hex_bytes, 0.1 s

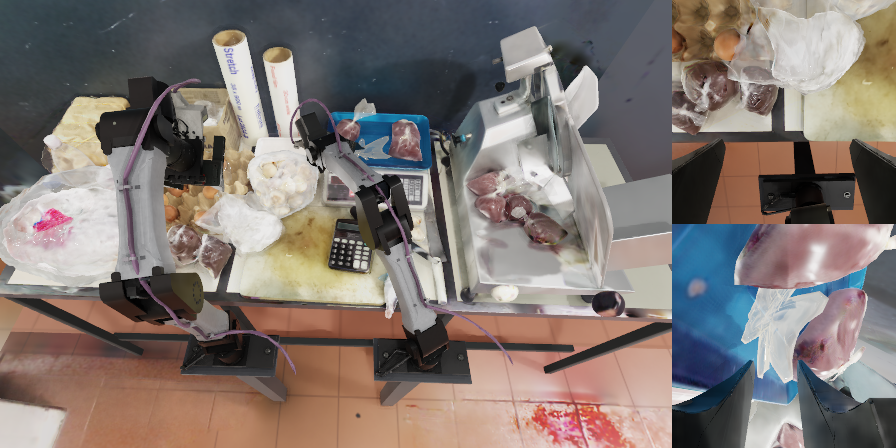R 49 757 730, 42 59 69, 27 -81 53, 30. L -300 579 474, 3 87 49, 100 0 -6, 87. Camera 892, -2 84 54, 100 2 0

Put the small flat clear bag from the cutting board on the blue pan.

7EB81072380A7F57FEA54800800800800800800000
